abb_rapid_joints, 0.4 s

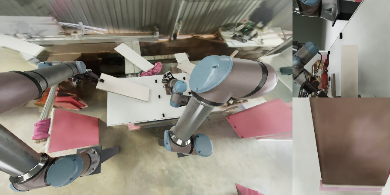R joints 75 -63 140 -209 -83 -7, 562 -333 62, 70 -6 -72, 9 100 0, 60. L joints 90 -58 95 -79 -156 49, 527 236 164, -30 -91 -28, 6 27 -96, 16. Camera 73 4 781, 41 -13 -90, -15 -99 8
T_ROB_R: MoveAbsJ [74.7,-63.5,139.8,-209.5,-83.0,-6.7], vmax, fine, tool0;
T_ROB_R: g_MoveTo 60.4;
T_ROB_L: MoveAbsJ [89.6,-57.9,94.5,-79.1,-155.7,49.1], vmax, fine, tool0;
T_ROB_L: g_MoveTo 16.4;

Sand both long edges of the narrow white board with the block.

T_ROB_R: MoveAbsJ [75.0,-58.8,139.2,-213.7,-84.3,-8.3], vmax, fine, tool0;
T_ROB_R: g_MoveTo 20.6;
T_ROB_L: MoveAbsJ [93.6,-36.5,83.4,-51.6,-160.2,86.2], vmax, fine, tool0;
T_ROB_L: g_MoveTo 0.3;
